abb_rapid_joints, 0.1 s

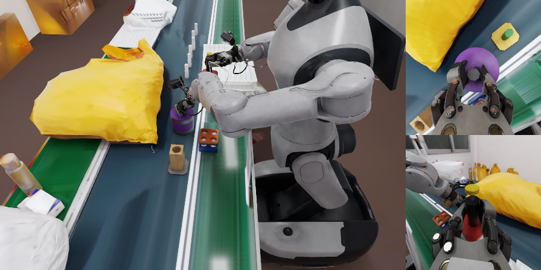R joints -142 -50 120 -126 -51 -26 -17, 326 -294 293, 86 51 1, 51 -86 -1, 28. L joints 11 -95 13 -69 13 31 -38, 453 -168 121, 47 -35 -81, -73 -67 -13, 27. Camera 357 755 919, 0 -69 -73, -100 1 0
T_ROB_R: MoveAbsJ [-142.3,-50.4,120.4,-126.4,-50.9,-25.8,-17.4], vmax, fine, tool0;
T_ROB_R: g_MoveTo 28.5;
T_ROB_L: MoveAbsJ [10.6,-94.9,12.6,-69.4,13.3,31.3,-38.3], vmax, fine, tool0;
T_ROB_L: g_MoveTo 27.5;

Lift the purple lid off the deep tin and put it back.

T_ROB_R: g_MoveTo 0.4;
T_ROB_L: MoveAbsJ [10.3,-93.2,12.7,-70.1,13.3,31.2,-38.4], vmax, fine, tool0;
T_ROB_L: g_MoveTo 0.0;
